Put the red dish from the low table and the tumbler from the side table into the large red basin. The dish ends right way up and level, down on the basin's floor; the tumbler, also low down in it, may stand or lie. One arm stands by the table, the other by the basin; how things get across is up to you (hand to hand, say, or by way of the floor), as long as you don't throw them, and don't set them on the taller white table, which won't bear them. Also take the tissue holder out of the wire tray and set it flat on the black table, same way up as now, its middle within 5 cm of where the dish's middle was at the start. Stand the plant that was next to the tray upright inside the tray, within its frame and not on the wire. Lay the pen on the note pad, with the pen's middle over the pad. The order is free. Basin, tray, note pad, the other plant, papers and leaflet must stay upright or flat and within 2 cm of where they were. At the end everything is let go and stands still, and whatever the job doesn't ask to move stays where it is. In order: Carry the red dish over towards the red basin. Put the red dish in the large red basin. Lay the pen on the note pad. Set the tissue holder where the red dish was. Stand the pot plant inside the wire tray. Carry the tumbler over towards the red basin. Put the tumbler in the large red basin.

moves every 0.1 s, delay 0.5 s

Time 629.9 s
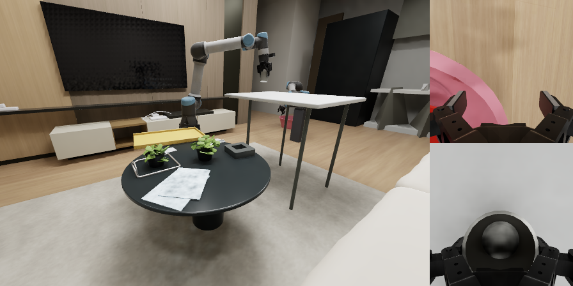C520 R601493627516599498548490413060 L800649999471587540452450572085

R514517611503499497490
R505521623504499497490
R503519609504499498490
R493520599504500499490
R485521602504500499490
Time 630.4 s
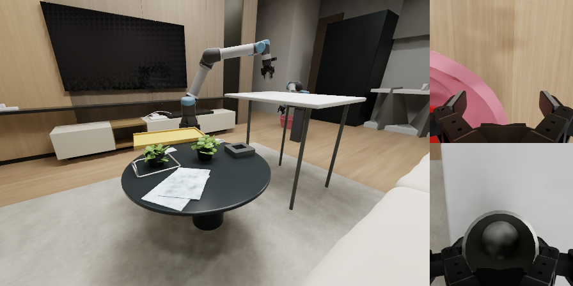C520 R621496674521598502549491413060 L800649999471587540452450572085

R475528628505499499490
R473525603504499499490
R476520576
R485513546
R493508520
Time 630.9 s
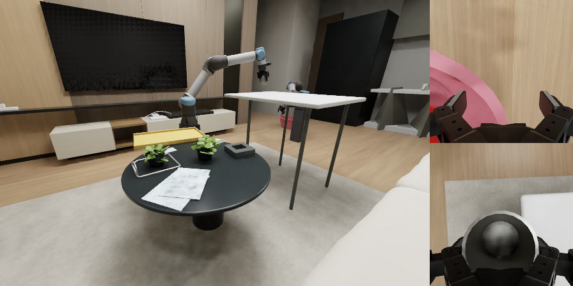C520 R623504727525596508549495413060 L800649999471587540452450572085

R499505505
R500503501
hold
R500502501
R500503501
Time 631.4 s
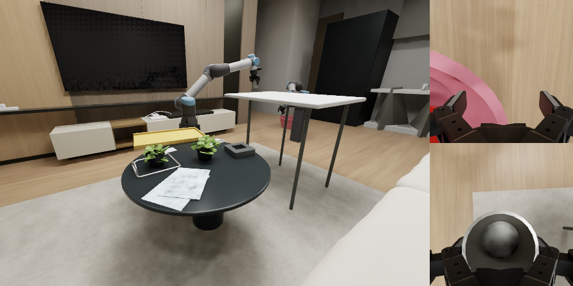C520 R613511764526596513550498413060 L800649999471587540452450572085

R500502501
hold
hold
hold
R502509503
R510531511
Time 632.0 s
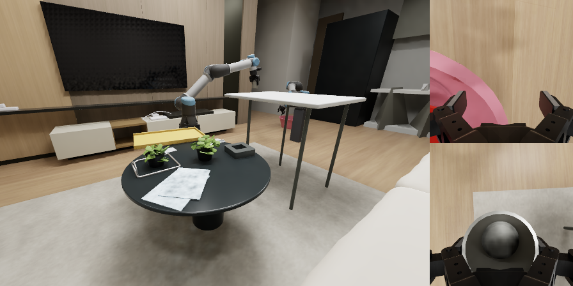C520 R613512765526596513550498413060 L800649999471587540452450572085

R520563521501500500490
R527598530
R527628535
R523655537
R512606523
R505616520501501500490
R497639518
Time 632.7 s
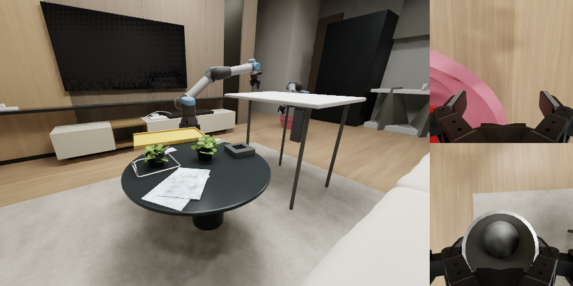C520 R617522769526596513550498413060 L800649999471587540452450572085

R497623515
R487624508
R477639503500501500490
R478621502
R472613496
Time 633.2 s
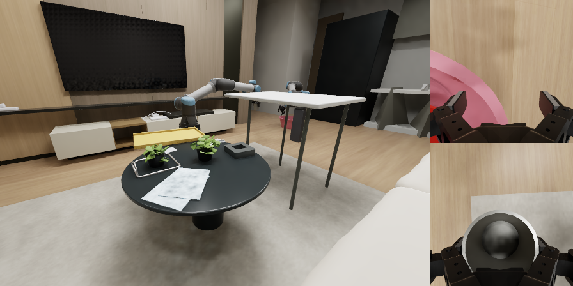C520 R625574781527595514550499413060 L800649999471587540452450572085

R463618491501501500490
R467602491
R467584488
R466578486
R459589483
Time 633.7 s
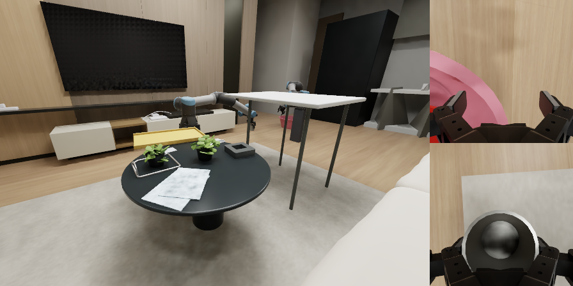C520 R618642786527595514548499413060 L800649999471587540452450572085

R473554489
R488524494
R497506498
hold
hold
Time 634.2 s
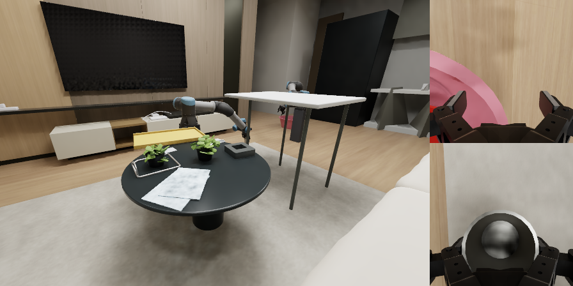C520 R602687781527595515548500412060 L800649999471587540452450572085

hold
R500499500500501500525
R500499500500501500525
R498493499500500500525
R497486498500500500518
R497481498
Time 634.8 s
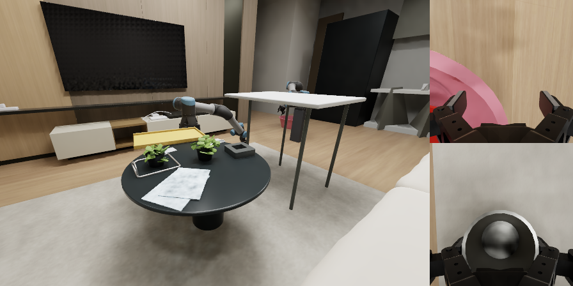C520 R597697779527595515548500412060 L800649999471587540452450572085

R498482500
R500487501
R501492502
R502495502
R502496502
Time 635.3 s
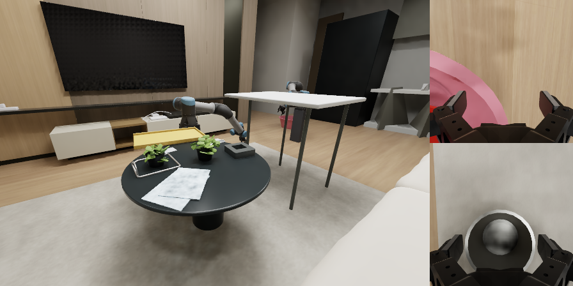C520 R596696778527595514547500412085 L800649999471587540452450572085

R502496502
R502496502
R501497501
hold
hold
hold
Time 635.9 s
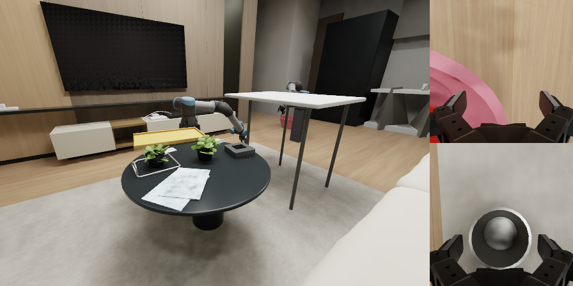C520 R595692777527595514547500412085 L800649999471587540452450572085

hold
R496502496499500501500
R482506486496500506500
R462511471491500512500
R442512455487500517500
R427509443484500520500
R416502435484500522500
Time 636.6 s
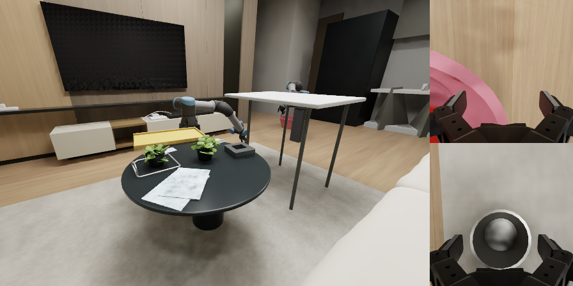C520 R595691778527595514547500412085 L800649999471587540452450572085

R412494432484500522500
R417488436485500520500
R432486447488500516500
R456490465492500510500
R479495484497500504500
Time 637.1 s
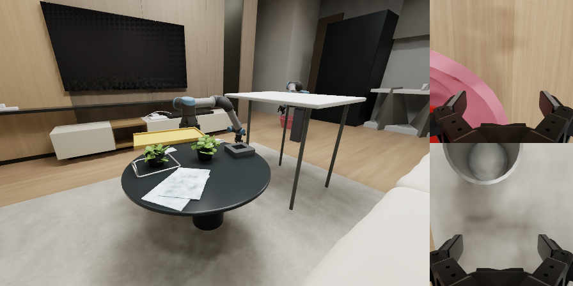C520 R576696763508600500547496412085 L800649999471587540452450572085

R495499496
hold
hold
hold
hold
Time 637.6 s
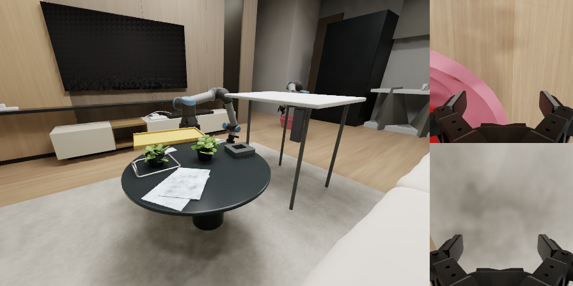C520 R542691736480595478549491413085 L800649999471587540452450572085

L495501500
L480502500
L459504500498500502500
L435507498496499503500
L413510495495499503500
L392512489494498503500
L375513481493498504500
L361515470492498504500
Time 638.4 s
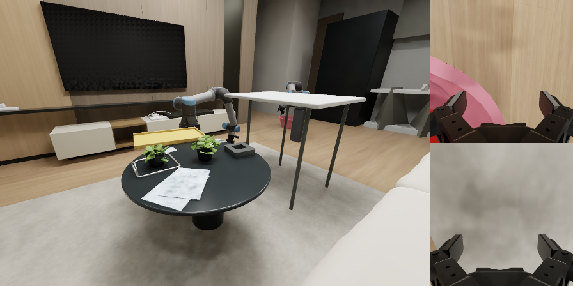C520 R541691736480595478549491413085 L795649999470587540452450572085

L349516456491498504500
L401512467494499502500
L397512457494499502500
L378514439492499501500
L392513445493499501500
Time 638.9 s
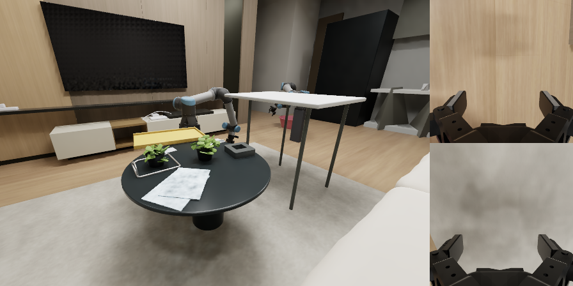C520 R541691736480595478549491413085 L750653999465588532452454575085

L393513434493499501500
L379516412492499501500
L395514421493498501500
L401514410493498499500
L393515386492498499500
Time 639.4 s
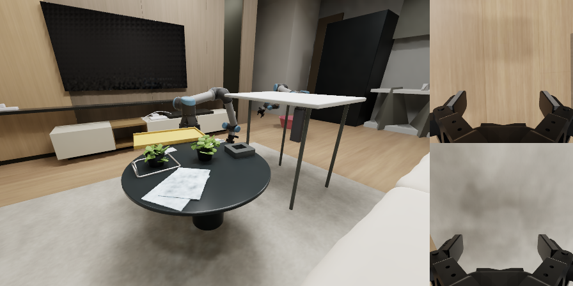C520 R541691736480595478549491413085 L694658999461590521452461579085

L407514398493499499500
L418514390493499499500
L415516366493499498500
L427514382494499498500
L440514377495499498500
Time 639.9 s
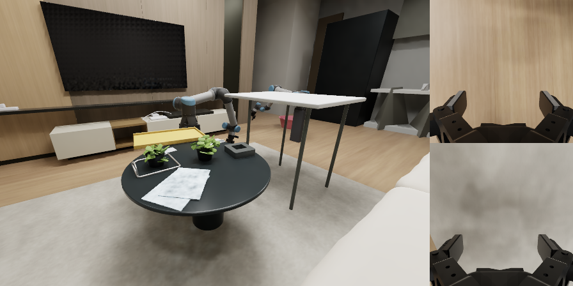C520 R541691736480595478549491413085 L647663999460591510451469581085

L443515356494499497500
L451513373495499497500
L465513374495499497500
L472514357495499497500
L476513374496499497500
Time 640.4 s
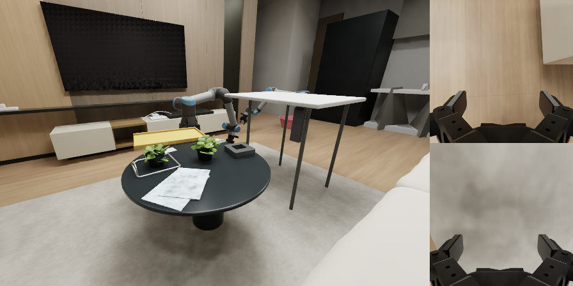C520 R541691736480595478549491413085 L608669950462592500449479583085

L488512380496500497500
L496513368496500496500
L498512384497500497500
L506511394498499497500
L513511389498499497500
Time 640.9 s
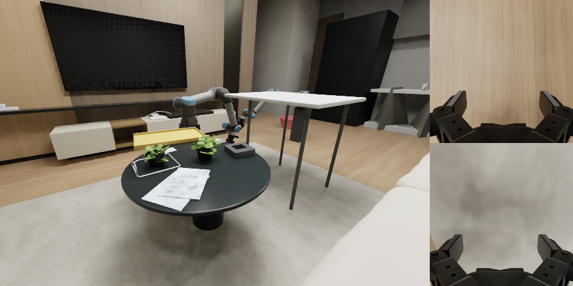C520 R541691736480595478549491413085 L589673893465593492447487584085

L522514357497499496500
L527513377497500497500
L528511397498500497500
L526509419
L521507441499499498500
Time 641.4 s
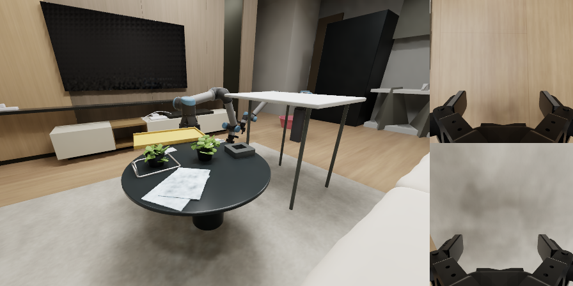C520 R541691736480595478549491413085 L586678836470594487446494584085

L514506465
L506504485
L502503497
L501502500
L502503500
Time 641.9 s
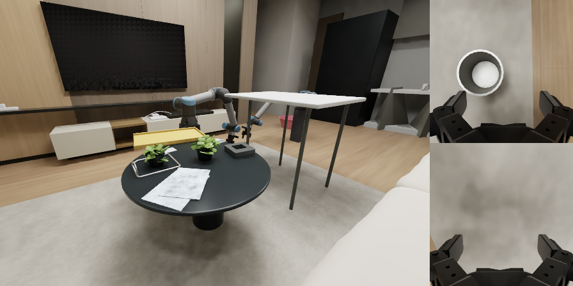C520 R541691736480595478549491413085 L597682786474595484445499584085

L502503500
L501502500
hold
hold
L498505499
L491517497
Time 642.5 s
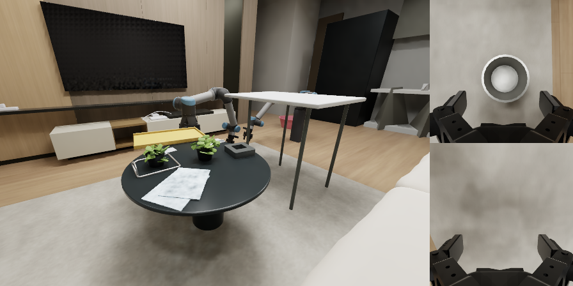C520 R541691736479595478549491413085 L599683780474595483445500583085

L485530494
L484538493
L489536493
L494526496
L498512498
L500503500
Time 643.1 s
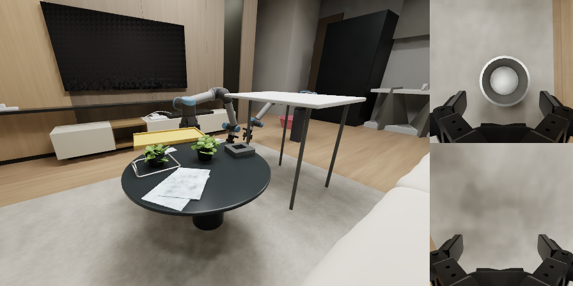C520 R541691736479595478549491413085 L598686780474595483445500583085

hold
hold
L499498499
L499498499
hold
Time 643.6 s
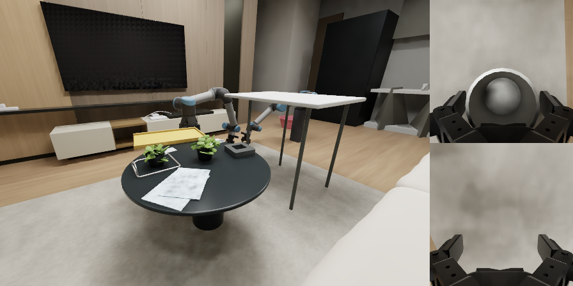C520 R541691736479595478549491413085 L594698778475595483445500583085

L499499500
L499499500
L499499500
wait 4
L499499500500500500460
L499499500500500500460
L499499500500500500460
L500500500500500500460
L500500500500500500460
L500500500500500500460
L500500500500500500460
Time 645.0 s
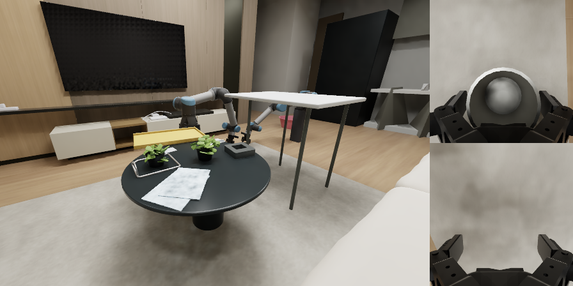C520 R541691736479595478549491413085 L594698777475595483445500583075

hold
hold
hold
hold
L500494500
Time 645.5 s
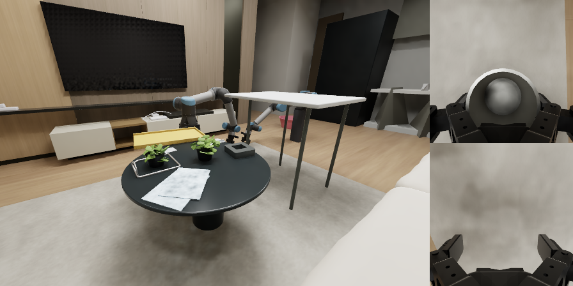C520 R541691736479595478549491413085 L594698777475595483445500583061

L500488500
L500483500
L499482500
L499488500
L499494500
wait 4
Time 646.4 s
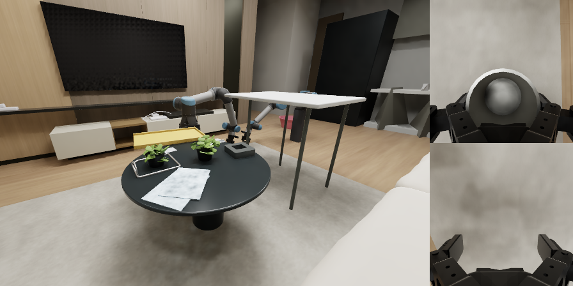C520 R541691736479595478549491413085 L594693777475595483445500583061

L497497505500502500490
L491493520500506499490
L483486542499512498490
L476479567499519497490
L472472591499526496490
L471466613498532495490
L475460633498536495490
L482454650497541494490
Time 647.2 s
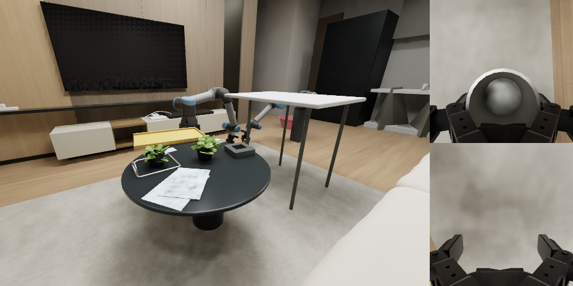C520 R541691736479595478549491413085 L593691780475595484447500585061

L492469600498527496490
L499466608498530496490
L510460631498536496490
L510465615498532496490
L521463618498533497490
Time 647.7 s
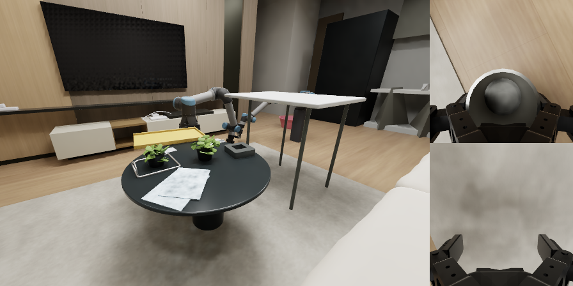C520 R541691736479595478549491413085 L581679822476597492486505599061

L537457636498539496490
L534462620498534497490
L545461616498535497490
L564456629498541496490
L558461612498536496490
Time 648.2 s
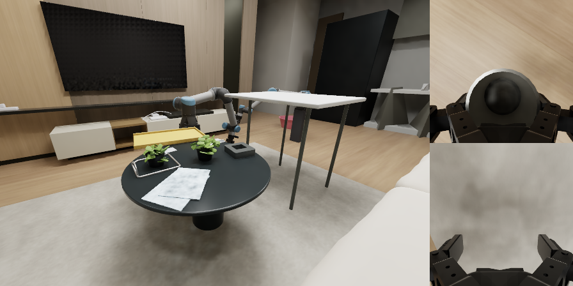C520 R541691736479595478549491413085 L582660882481598501542507590061

L568461604498535497490
L586457610498540497490
L576462596499535497490
L581463584499534497490
L598461584499538497490
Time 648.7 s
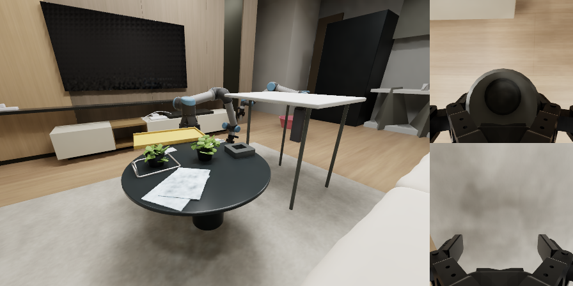C520 R541691736479595478549491413085 L603640941489599507587506549061

L586466573499533498490
L586468560500531498490
L597466557499533497490
L585470549499529498490
L579473538499527498490
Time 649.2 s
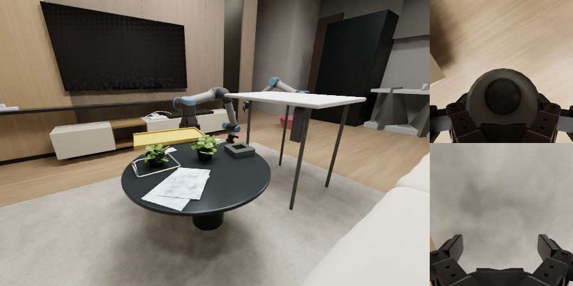C520 R541691736479595478549491413085 L637624982498600509600502497061

L584474533500528498490
L609466538500536497490
L593472526500530497490
L575477517500524498490
L554484511500517498490
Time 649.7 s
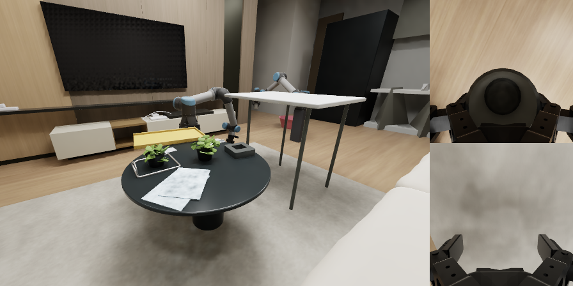C520 R541691736479595478549491413085 L678608999506600507586498449061

L533490506500511499490
L515496502499505499490
L504499499
L501501499
hold
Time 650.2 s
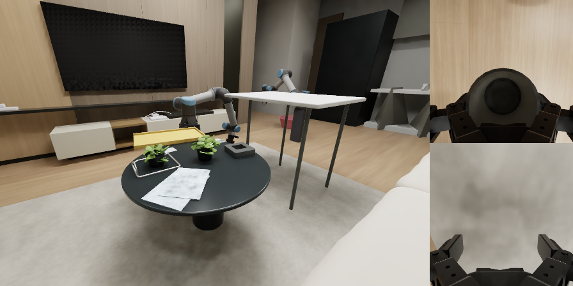C520 R541691736479595478549491413085 L717596999512599503555496417061

hold
L510507507500503500490
L537524524500513499490
L577549546500526497490
L619575560500539495490
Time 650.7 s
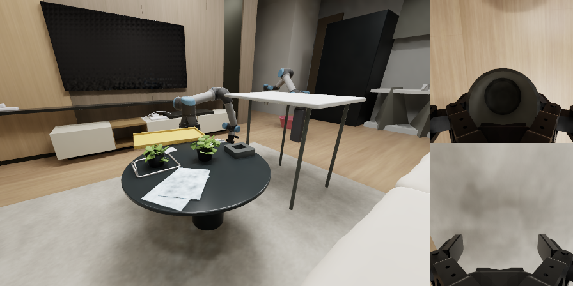C520 R541691736479595478549491413085 L723594999513599501549495413061

L588556540500528497490
L608568535500533496490
L638585528499541495490
L622576524499536495490
L626579506499536495490
L640589490500540494490
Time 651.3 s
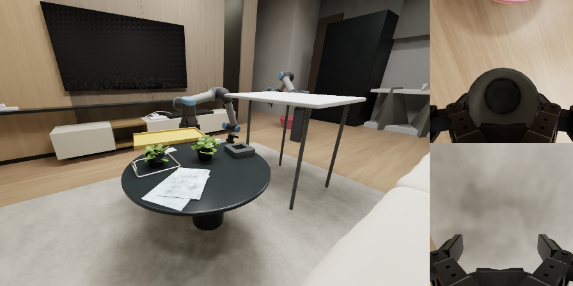C520 R541691736479595478549491413085 L751611999516599497518494402061

L623578489499535495490
L607571476499532495490
L602570467499531495490
L587562469499527496490
L560546471499519497490
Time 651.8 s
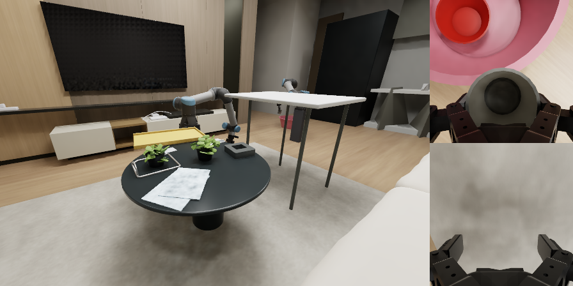C520 R541691736479595478549491413085 L805644999519597487463495407061

L538531480499512498490
L531526483499510498490
L507509494
L500504497
L500504498
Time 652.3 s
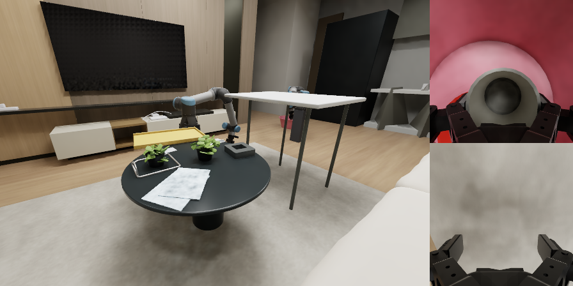C520 R541691736479595478549491413085 L853674999517596477423498436061

L500503498
L499503498
L499503498
L500502499
hold
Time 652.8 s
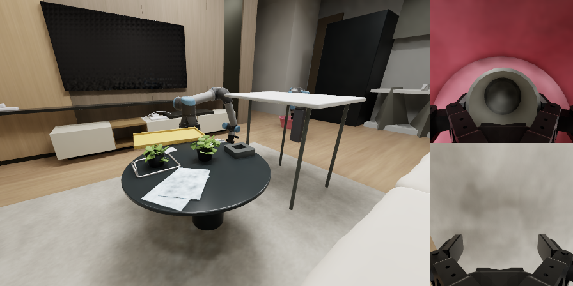C520 R541691736479595478549491413085 L861681999517595475417500444061

hold
hold
L500518497
L501552489500501500490
L500565485500502499490
L500543489
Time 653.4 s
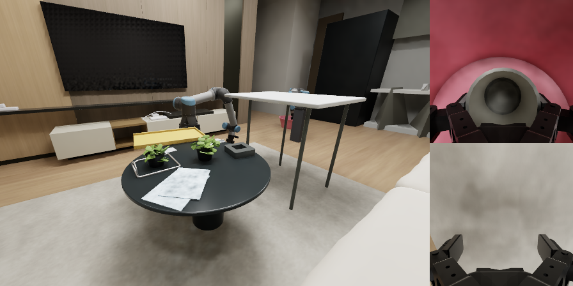C520 R541691736479595478549491413085 L861681999517595474417499444061

L500512497
hold
hold
hold
L500499501500500500524
L500498501500500500524
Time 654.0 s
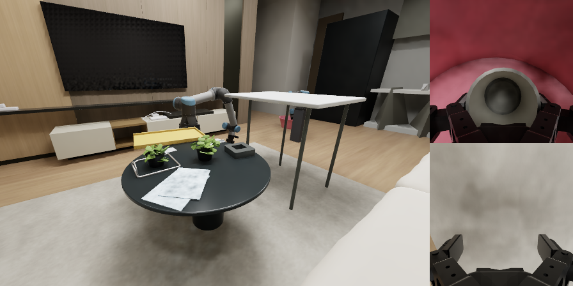C520 R541691736479595478549491413085 L861699999517595474416500445061

L499493502500500500524
L498487503500500500518
L497483505500500500505
L497483506
L498489505
L499493503
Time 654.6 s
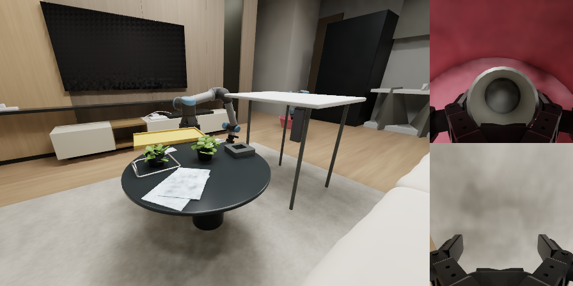C520 R541691736479595478549491413085 L861699999517595474416500445074

L499497502
L499497502
L499497502
L499497502
L499498501
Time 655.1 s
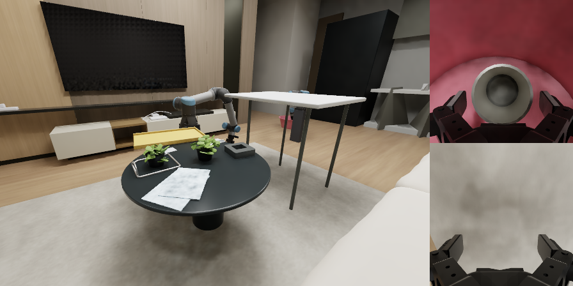C520 R541691736479595478549491413085 L861694999517595473416500445085

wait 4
L500483506
L496443518
L491394528
L484363529
L481366520
L484404510
L492455502
